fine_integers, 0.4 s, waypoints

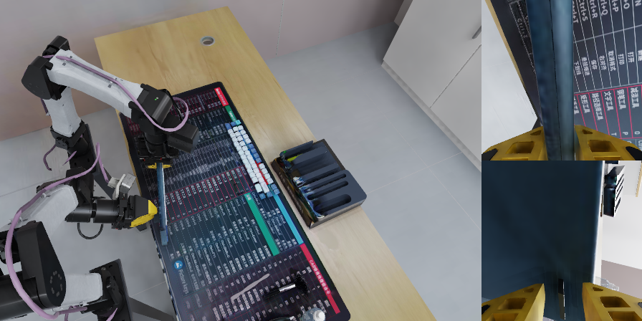R 167 -101 122, 85 -21 -48, 46 -13 88, 26. L 227 31 122, -17 5 -98, 95 -24 -18, 15. Camera 258 -460 884, 21 46 -86, 92 -40 1
16694,-10109,12208,17212,13342,8003,2590,22721,3088,12171,-23646,-18344,1536,1517

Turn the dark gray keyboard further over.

15780,-14162,15415,17224,18382,6209,2714,22384,3289,13584,-24666,-18552,725,0
